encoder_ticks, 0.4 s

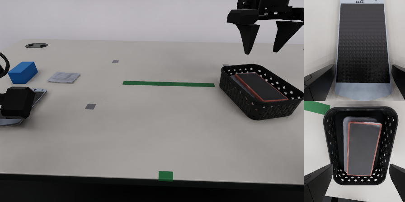R joints 10 122 96 -74 0 -1, 356 -257 137, -15 -4 -99, 21 -98 0, 79. L joints 9 88 6 27 7 7, 228 352 17, 53 0 -85, 0 -100 0, 77. Camera -100 10 302, 81 1 -59, 2 -100 1
2159,3436,3136,1204,2052,2034,79,2151,3044,2113,2351,2130,2130,77

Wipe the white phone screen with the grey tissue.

2159,3436,3135,1205,2052,2034,80,2150,2955,2131,2236,2127,2125,78
